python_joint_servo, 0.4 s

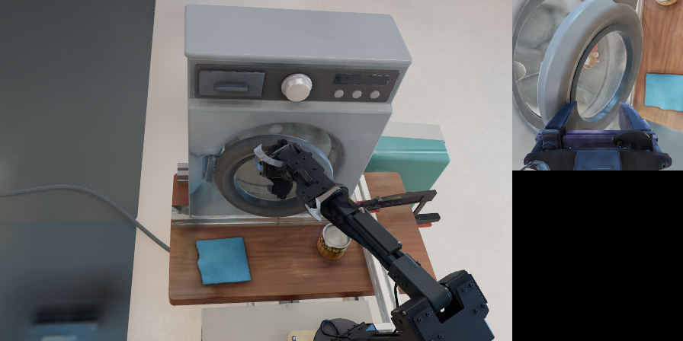R joints 27 -20 30 -15 47 -57, 279 103 298, 58 4 -81, -81 1 -58, 47. Camera -205 246 922, 61 -13 -78, -7 -99 11
arm.servo_j([0.471, -0.348, 0.515, -0.264, 0.820, -0.997])
arm.gripper.move(0.047)

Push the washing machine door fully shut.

arm.servo_j([0.418, -0.299, 0.504, -0.285, 0.752, -1.021])
arm.gripper.move(0.048)
